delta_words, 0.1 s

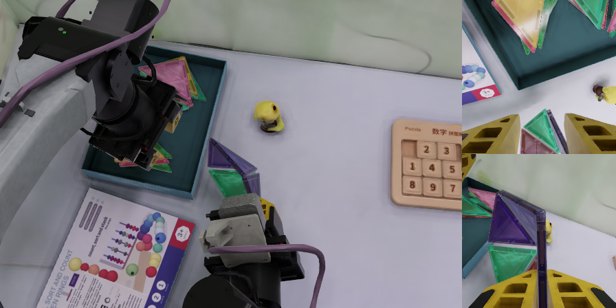R 29 688 191, 3 30 95, 95 -31 7, 5. L -92 688 280, 25 97 5, 48 -16 86, 33. Camera 817, 0 94 35, 100 0 0

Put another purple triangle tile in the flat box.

R right 0 close 5 L right 37 up 47 near 21 tipaway 5 cw 11 tipright 12 close 1
